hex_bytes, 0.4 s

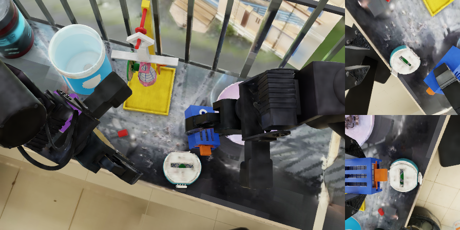R 62 782 204, -40 91 8, -92 -40 -4, 56. L -85 790 117, 46 86 -21, 58 -47 -67, 30. Camera 891, 0 96 29, 100 0 0

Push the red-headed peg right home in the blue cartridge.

800800800800800800DB98905F78319EE65CA8DB52
